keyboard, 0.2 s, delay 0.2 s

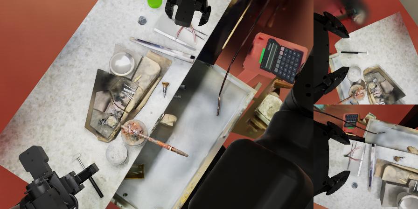R 106 779 477, -1 100 0, -96 -1 28, 99. L -243 761 -82, -5 100 7, 80 0 59, 105. Camera 875, 0 98 20, 100 0 0

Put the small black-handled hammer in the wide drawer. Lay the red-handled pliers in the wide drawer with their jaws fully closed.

R> d3 f5 w2 q2 x5
